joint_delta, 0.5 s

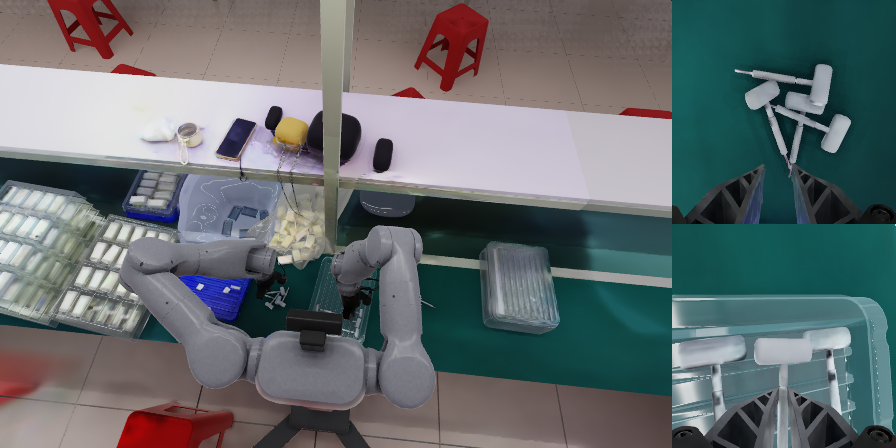R joints 13 -96 -71 -92 -76 -31 -31, 229 -92 25, -45 -12 -89, -88 21 41, 4. L joints -15 -37 51 -116 -34 41 -34, 300 217 77, 1 1 -100, -100 10 -1, 16. Camera -106 -47 1334, 48 3 -88, 10 -100 1

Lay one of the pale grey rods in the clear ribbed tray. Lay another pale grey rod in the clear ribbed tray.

R500500500500500500500496 L567546417504366614594501
